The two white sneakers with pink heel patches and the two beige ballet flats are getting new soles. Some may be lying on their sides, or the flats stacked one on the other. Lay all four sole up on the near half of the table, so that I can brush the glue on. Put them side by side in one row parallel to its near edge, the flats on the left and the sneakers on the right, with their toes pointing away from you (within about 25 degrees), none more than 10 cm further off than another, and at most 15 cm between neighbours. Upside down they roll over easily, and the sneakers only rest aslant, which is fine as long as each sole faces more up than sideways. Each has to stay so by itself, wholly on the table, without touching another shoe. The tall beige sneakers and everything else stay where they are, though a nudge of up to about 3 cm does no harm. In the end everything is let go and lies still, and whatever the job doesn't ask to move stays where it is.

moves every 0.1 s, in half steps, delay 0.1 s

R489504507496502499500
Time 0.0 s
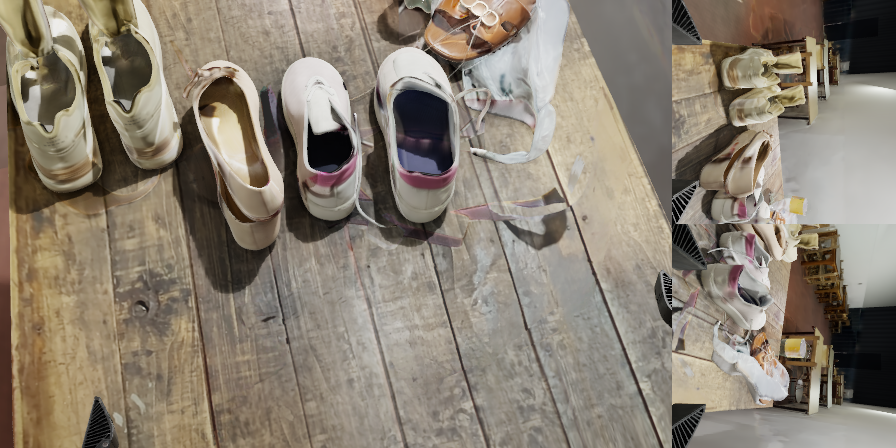C566 R594685332453528584587500549108e621701204 L436684295505527596600500495108e462698163

R477508514492504498500
R445508527489506496500e520522590
R427512538483510495500e497540650 Le485480483
R408512546480510491500 Le482476478
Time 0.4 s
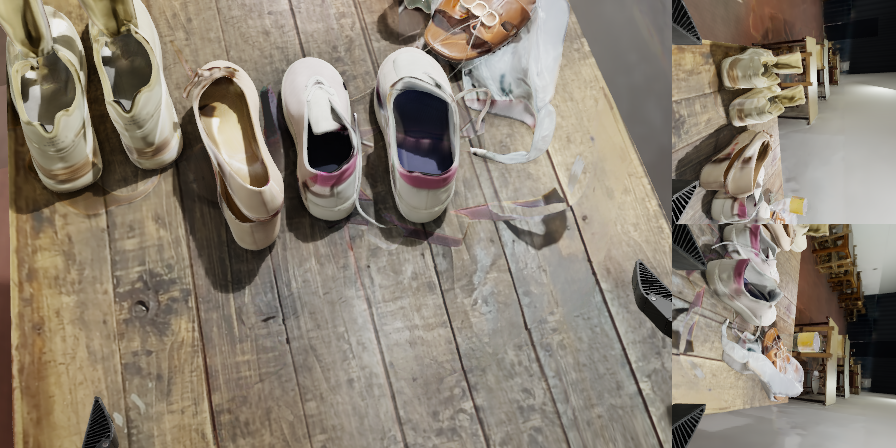C566 R591689335459535584590502544108e623704212 L436684295505527596600500495108e462698163

R398502558480512491500 L499506497
R393516565472516489500e540456706
R375528570463518484500e553426718
R364542572452524481500e537406734 Le485478483
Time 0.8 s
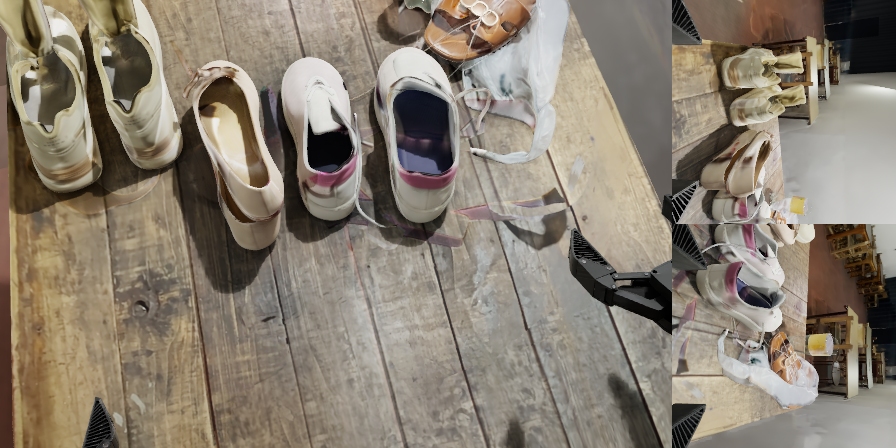C566 R575690344465544583593505537108e622706242 L436685294505527596600500495108e460695161

R359566573441528475500e507392743 Le481476481
R366586571434532469500e511346751 L499504497
R380592569434532464500e497310740
R407588567441534460500e474306708
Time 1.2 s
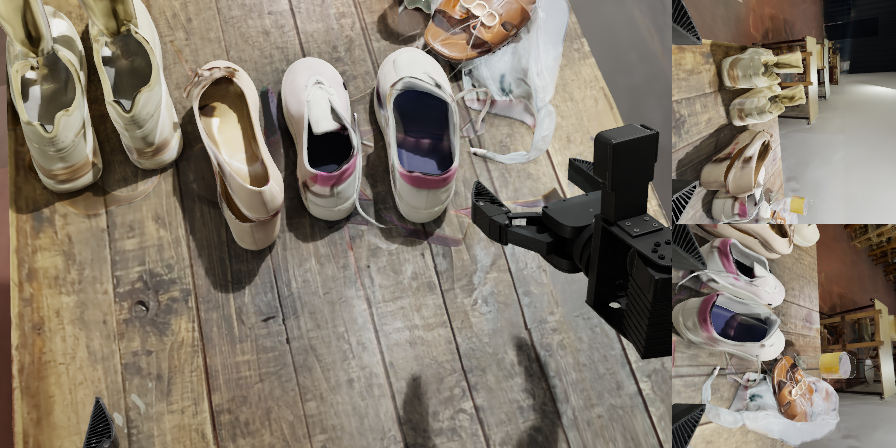C566 R550692354469559574595512530108e623694271 L437684294505527596600501495108e459693159

R433578571449536461500e445318674
R462558566465532466500e439354626 Le485480487
R481530559479526474500e444396583 Le485480487
R493500536495510488500
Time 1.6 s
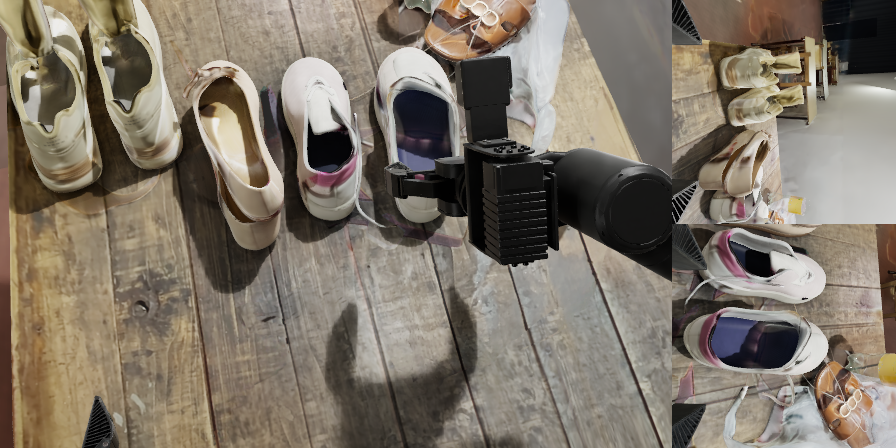C566 R536705363490581557599503513108e617672296 L437684295505526596600500495108e458691158

R495494509
hold
hold
hold
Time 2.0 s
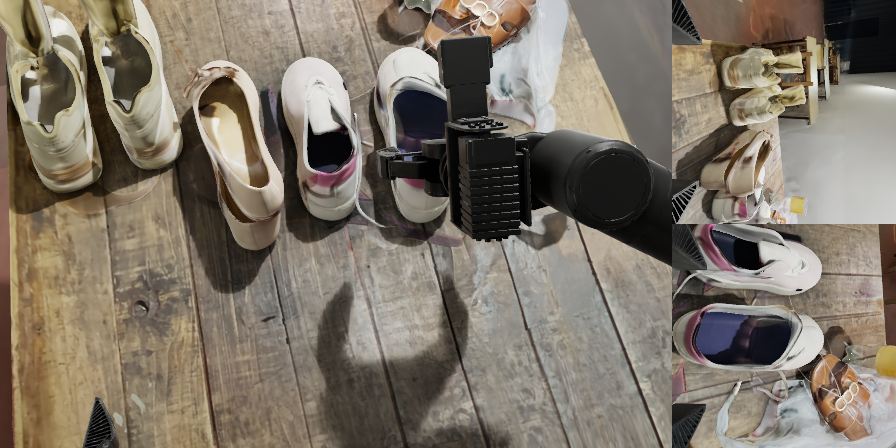C566 R535704366494582557599500511108e614666300 L437684294505527596600500495108e457690157

hold
hold
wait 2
R499514510
R495528522501502498500
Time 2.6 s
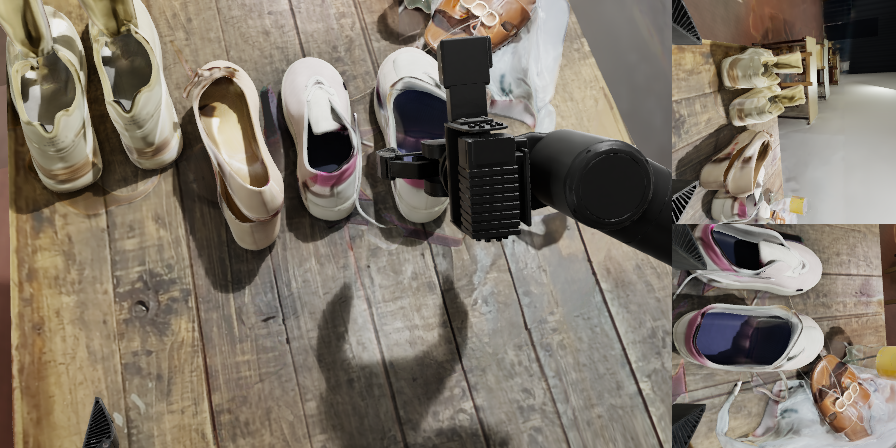C566 R535704365494582557599500511108e614666300 L437684294505527596600500495108e457690157

R493558542
R488582557499502497500e470498509
R496588558e470498509
R500578554 Le490486493
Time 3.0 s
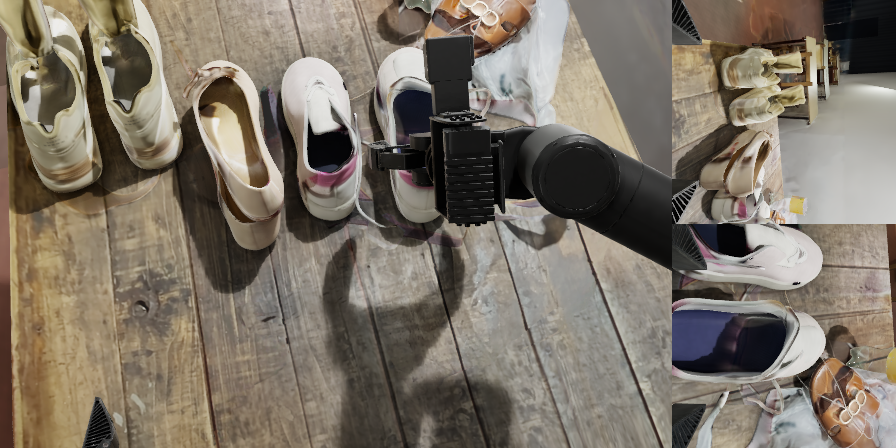C566 R533715373495582557600500510108e610667301 L437684294505527596600500495108e457690157

R498560539 Le488484490
R500546527
R498530520
R500522515
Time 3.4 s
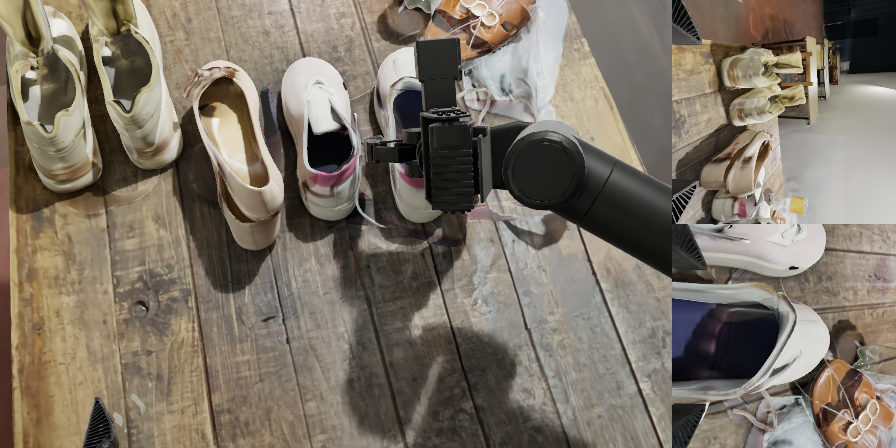C566 R533728383496582557600499509108e604668302 L437684294505527596600500495108e456688156

R497514510
R498512508
R499504504500500500460 Le488484492
R498500499500500500460 Le488482490
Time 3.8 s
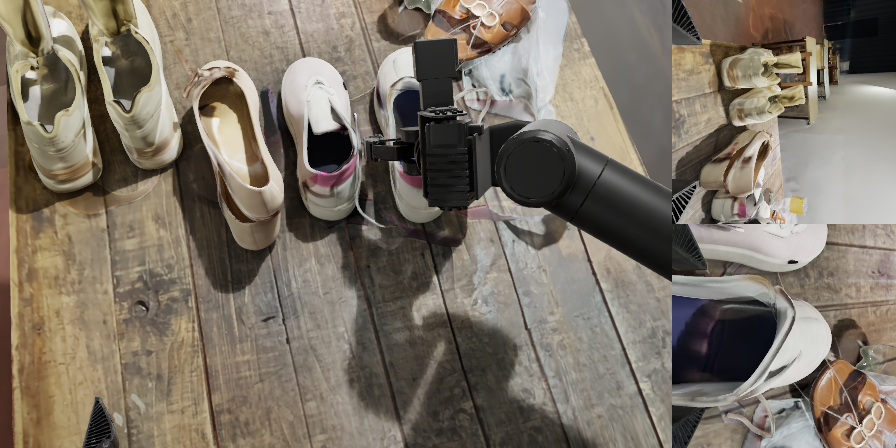C566 R533731385496582556600499509106e602668302 L437684295505526596600500495108e455688156

R498498499500500500460
R504500501501502498460
R502500501501500498460
R502500501500500500460
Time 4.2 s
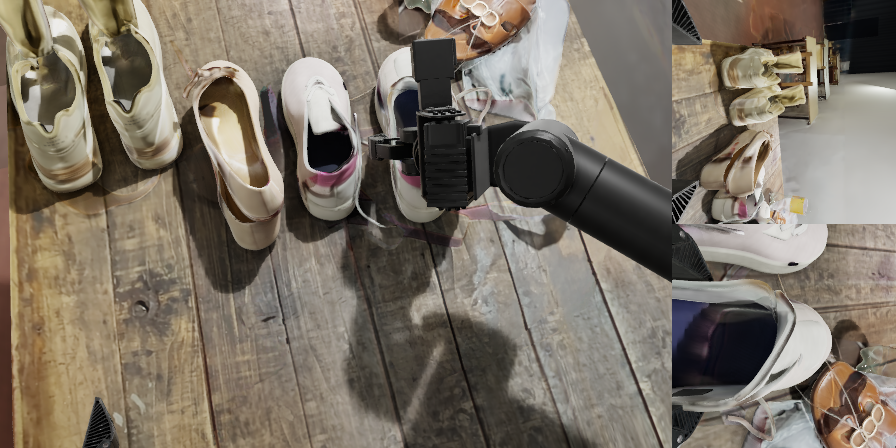C566 R532731385496582556600499509091e602668302 L437684294505527596600500495108e454686155

hold
hold
R502484501 L508498507499506504500
R502468501 L515496511499514508500
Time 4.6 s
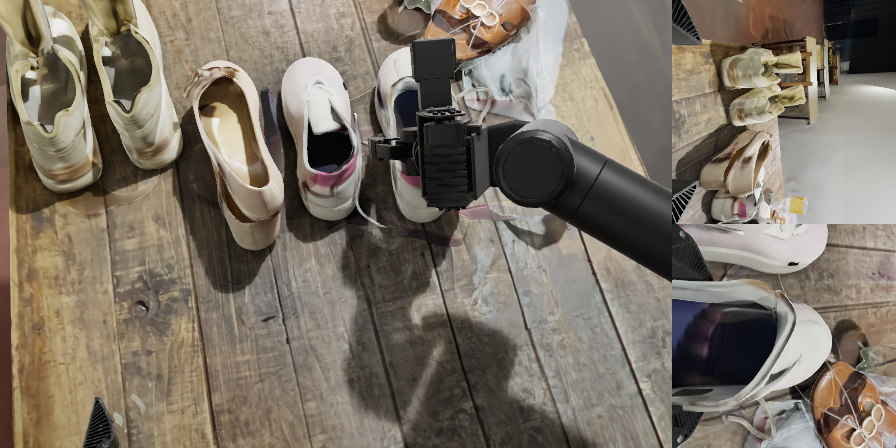C566 R533731384496583556600499509091e602668302 L437684295505527596600501494108e453686155

R499430504 L533490521498528514500
R494398506 L546490527496538520500
R489378501506496502490 L556484535496548526500
R488376492506492502490 L563484539496552526500
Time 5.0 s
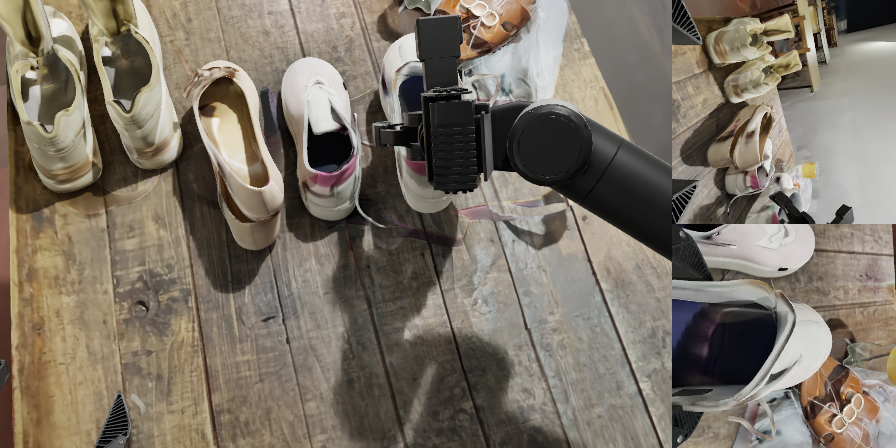C566 R533719383497583555600497509091e604664303 L444683299523531592595512472108e441681160

R478396464508480501490 L563482541495554528500
R473414441511468497490 L563484541495554528500
R465444418510460495490 L563484541497554529500
R464458413513458493490 L563486539495554528500
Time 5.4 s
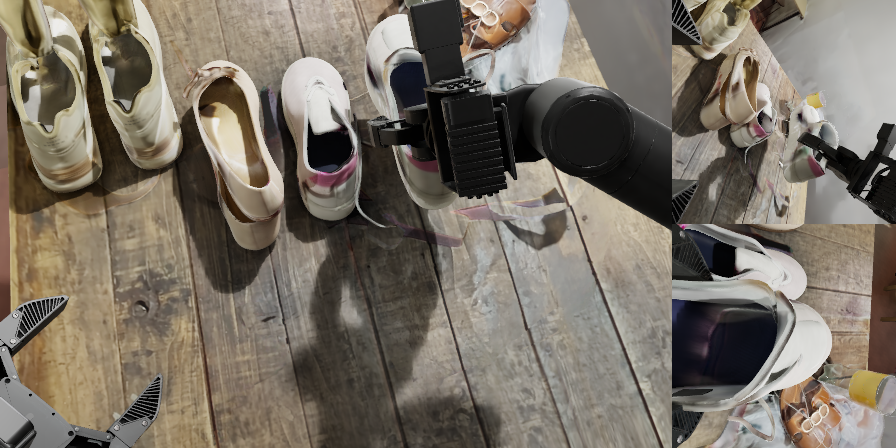C566 R530703376491581558597495522091e608659304 L456680306547539579577525442108e422670172

R466470409513456493490 L561486538495554530500
R465478405511454493490e533478494 L561486540495554530500
R467480406511456493490e528474496 L559488540495552530500
R466474408513456492490 L555490538494552532500
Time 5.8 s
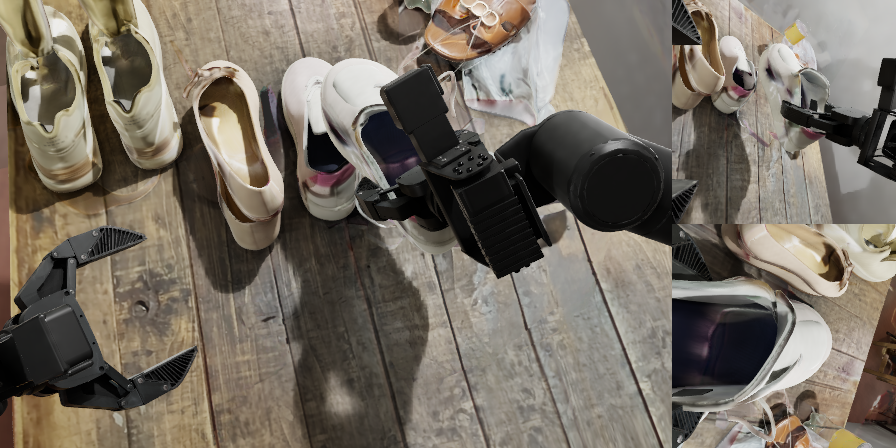C566 R523697358477578559586488550091e614657303 L470676313565552555542536417108e407645195

R466474408513456493490 L556494536492552531500
R464476407511456493490 L557494539493552529500
R470476417511460493490 L561490540495554528500
R471478426510464495490 L560490542495554528500
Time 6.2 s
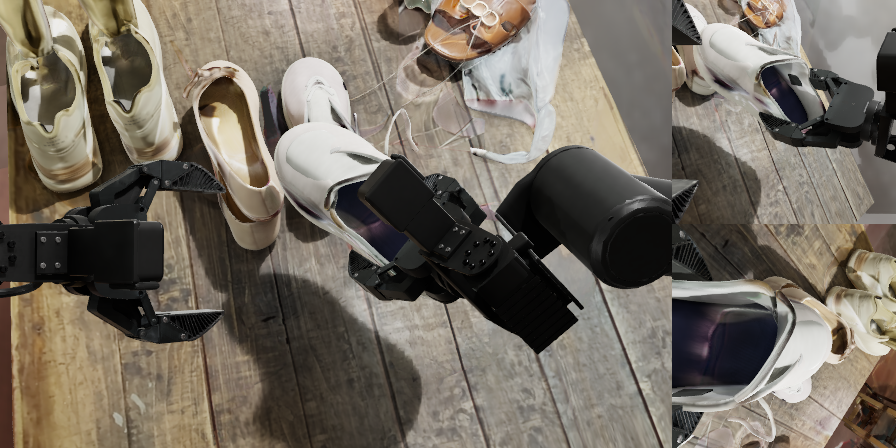C566 R516693337462575554563478575091e617653303 L483672321568570523494536407108e414613226

R476482444507474498490 L555490538496548526500
R482486463504482499490e499480504 L551490537497544524500
R490488484504492501490e501480503 L537492529497530516500
R497490497 L527496521499520510500
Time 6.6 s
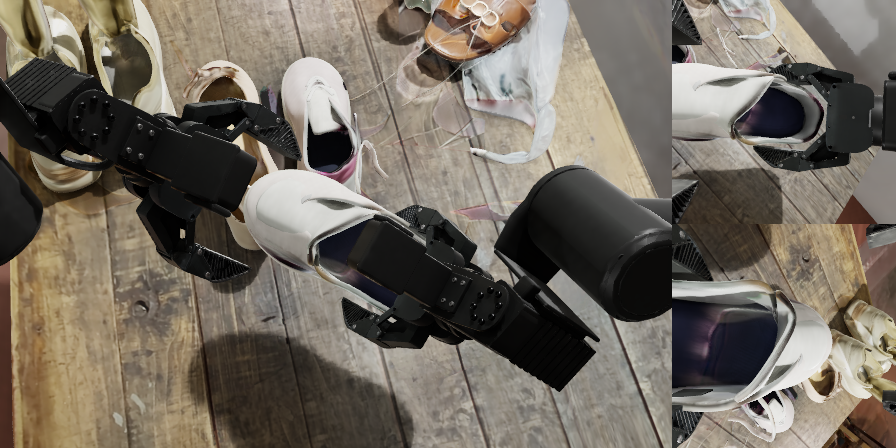C566 R512691327455574550549474583091e617651303 L494670328558582499457529414108e428606249

R499494502 L508500509499508504500
R498494499 L505500504
R498494499
R498494499
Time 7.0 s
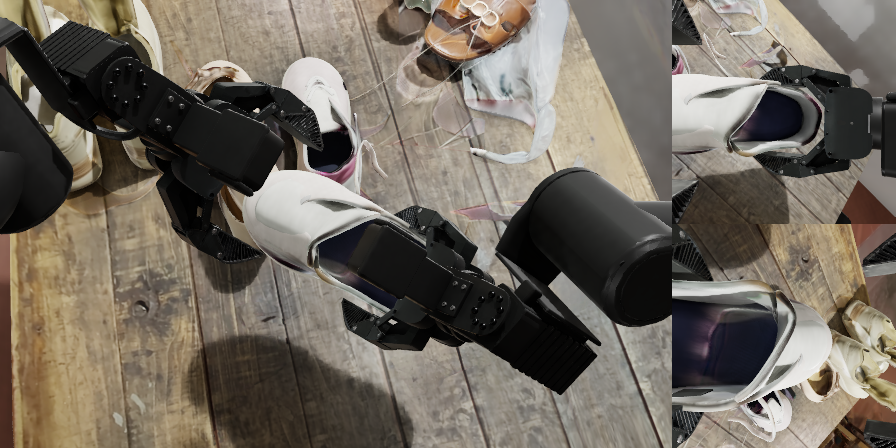C566 R512691327455574550549473583091e617650303 L496670330555583495451527417108e432607254

hold
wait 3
L507514498502500501500
L514528496504500501500
L530556491504502501500
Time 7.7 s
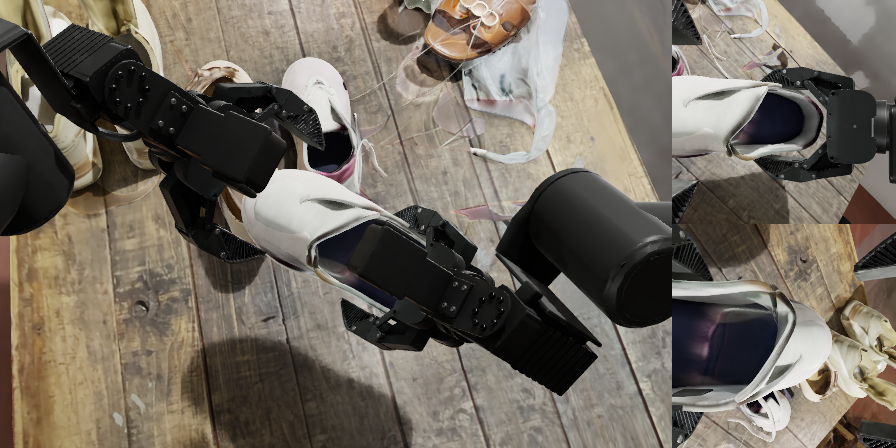C566 R512690326455573550549473583091e617650303 L497671330555583497452529417108e432607255

L543576489504502501500
L544580487
L542568488
L530550493
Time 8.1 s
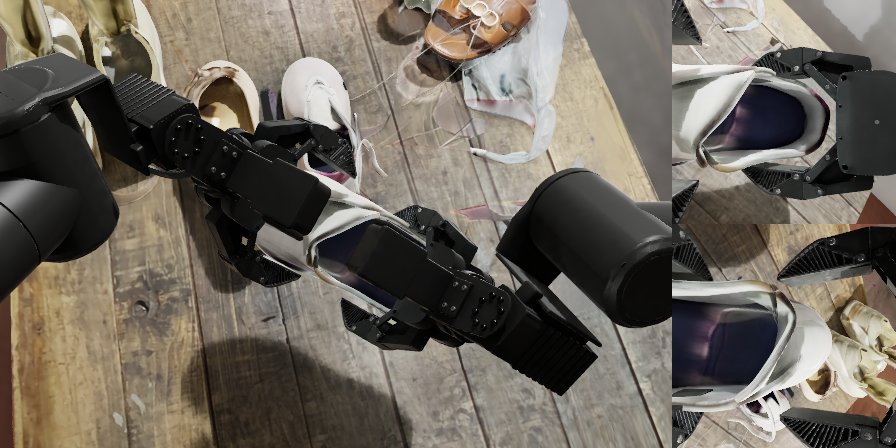C566 R512690326455573551549473583091e617649303 L505684329555583499452531418108e433609257

Re502486501 L521538494
Re502486501 L509520497500500500460
L503508497500500500460
L499502497500500500460
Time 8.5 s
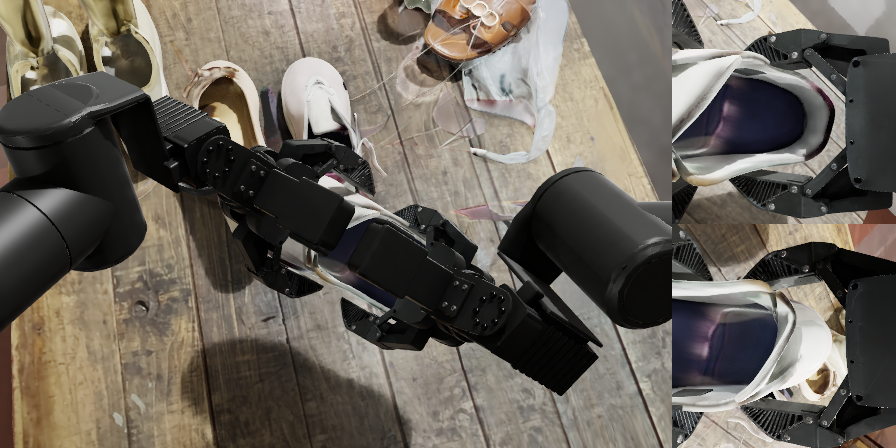C566 R512690326454573551549473583091e617648303 L509690329555583499452531418100e434611259

L499502497499500502460
L499502497499500502460
L498502499500500500460
hold
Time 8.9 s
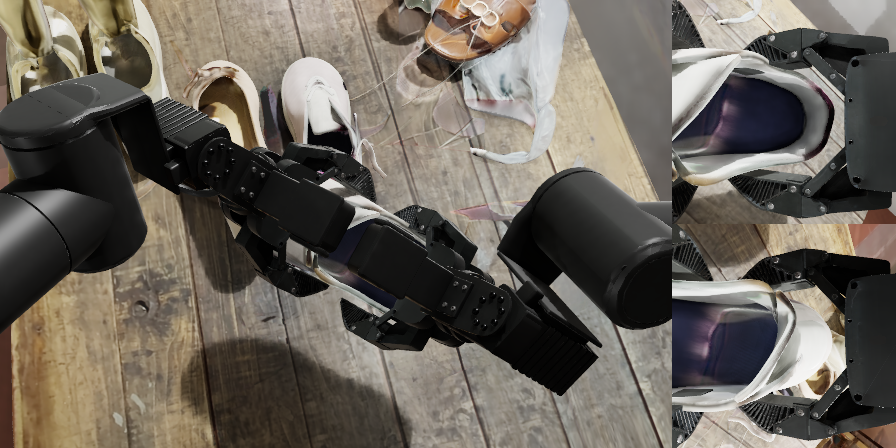C566 R512690326454573550549473583091e617648303 L509690329555583499452531418096e434611259

hold
R502500501500500500519
R502500501500500500519
R509488492501500498517
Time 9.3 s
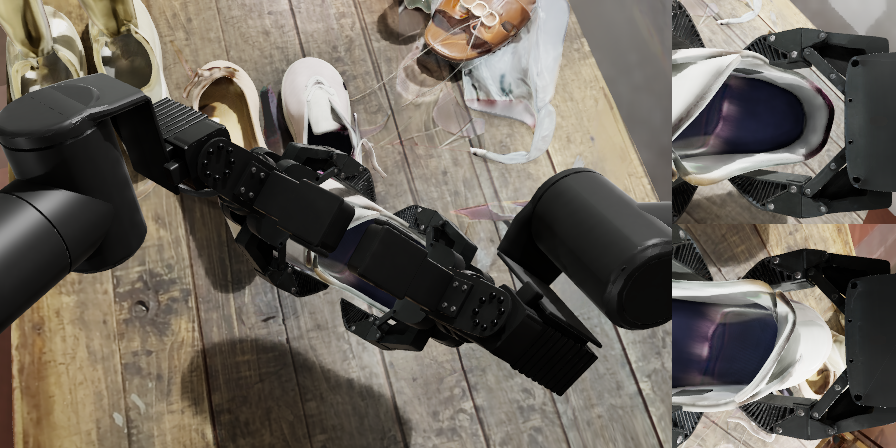C566 R512690327454573551549473583095e618647303 L509690328555584499452530418096e434611259

R514478481498500499509
R525456468 L502496501
R536438459 L502496501
R536440465494496506500 L502496501509504497490
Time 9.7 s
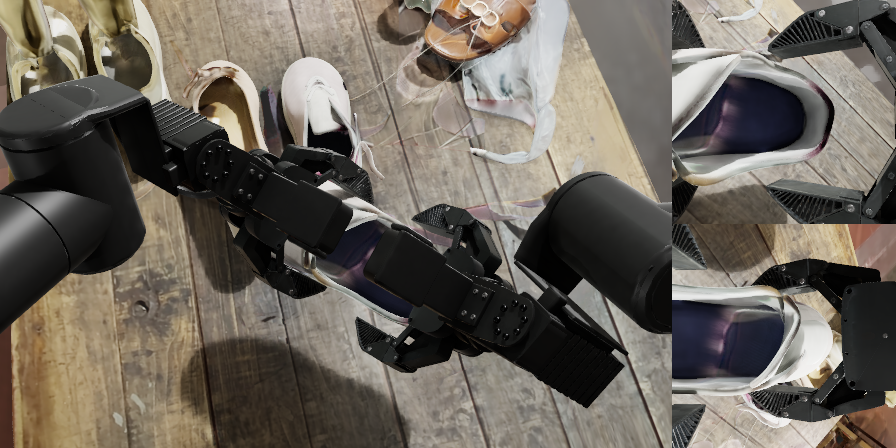C566 R517684322455574550549473583108e621644302 L508691328555584498452530418096e434611259

R534452477486494512500e562470469 L504496501517508493490
R532476498471492524500e580500452 L503496499530516486490
R529492513461488532500 L503496499540520479490
R533514529451490535500 L502498494548524473490
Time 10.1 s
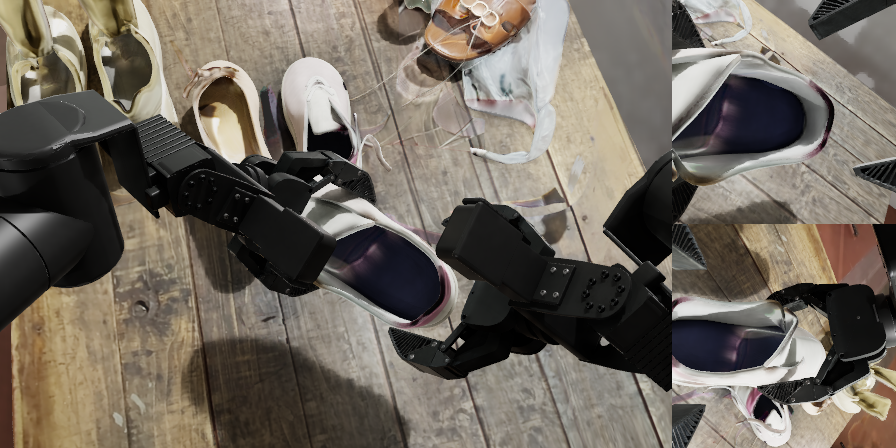C566 R522676317442574535544493589108e633641295 L509690329561579508448548429096e430614256

R527522534449490536500 L504498495555528471490
R525530535447490536500 L506498495555528471490
R523532534447488536500 L505496497556528469490
R523532533447488536500 L503496499556528469490
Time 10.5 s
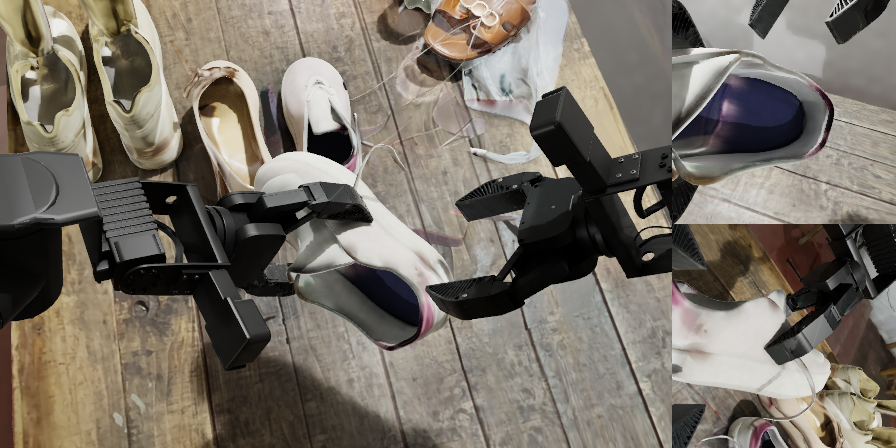C566 R526679323422562502531535588108e643649287 L510689329578558522450580467096e422624251

R521530532445488535500 L503496499556526469490
R517528533446486538500e465558516 L504494501556526469490
R516532530446486538500e450560524 L504494499556526469490
R512528527449488534500 L504494501551524472490
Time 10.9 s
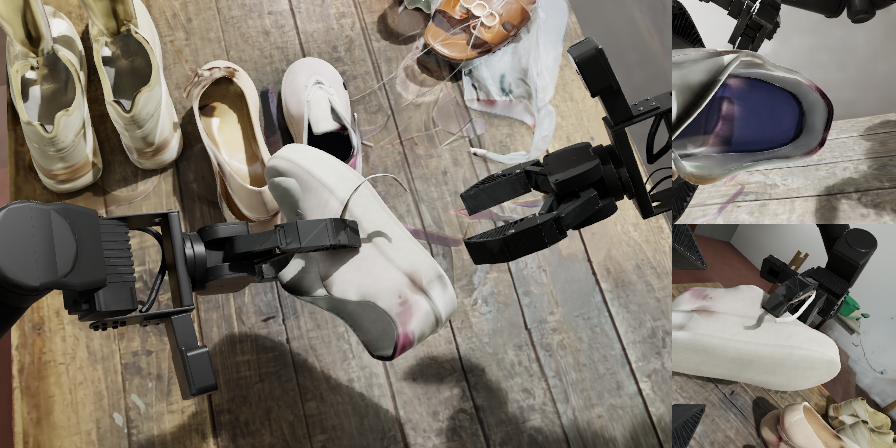C566 R530683330410535474507570571108e640657287 L510688328593530522467593514096e419635250

R511526526456490528500 L502496501546522475490
R505520518469492519500 L503496503535516482490
R503512511479496512500 L506498502523510488490
R498504506491498508500 L504496501510504495490
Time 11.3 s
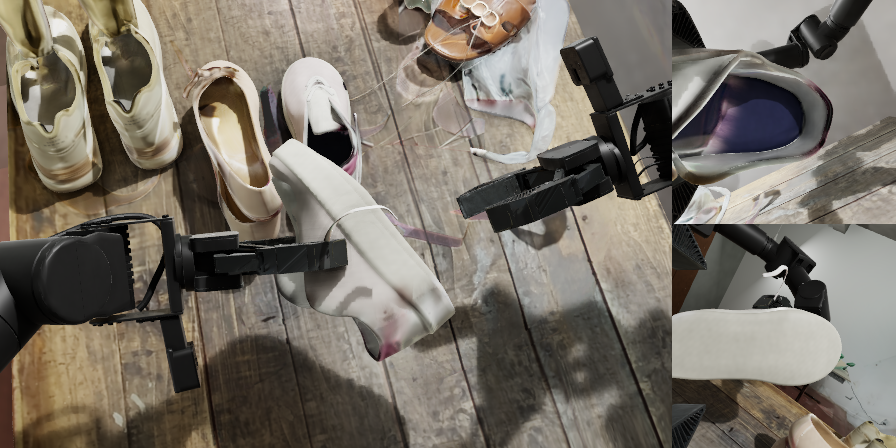C566 R533687334408510462489586549108e631664292 L510688328598510514485588544096e421642252

L503498503
L503496503
L501496503
L502496501
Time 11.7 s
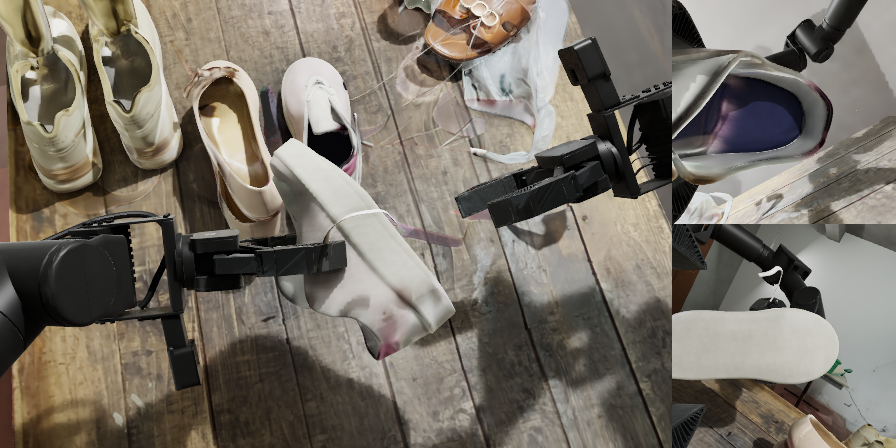C566 R533687335408507462487587547108e630664293 L510688328599508514486588546096e421643252

L504496501
L504496501
L502496501
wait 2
R487502496
R471504491497498501500
